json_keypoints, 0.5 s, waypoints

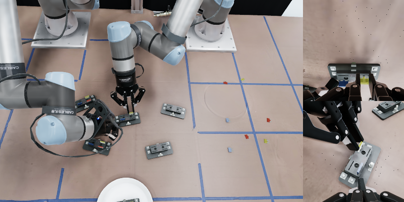R 529 -69 20, -41 48 -78, 76 65 0, 0. L 472 -18 39, 48 12 -87, -22 97 1, 16. Camera 871 14 798, -50 6 -86, 2 100 6
{"right": {"points": [577.8, -126.2, 113.4, 521.3, -75.2, 20.1, 536.6, -62.2, 20.1]}, "left": {"points": [414.6, -32.0, 143.6, 468.4, -0.3, 39.6, 476.5, -35.6, 39.3]}}

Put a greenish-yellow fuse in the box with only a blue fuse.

{"right": {"points": [577.7, -126.3, 113.4, 521.1, -75.6, 20.0, 536.6, -62.3, 20.0]}, "left": {"points": [414.8, -31.1, 139.1, 470.4, -7.2, 35.0, 474.9, -26.9, 34.9]}}
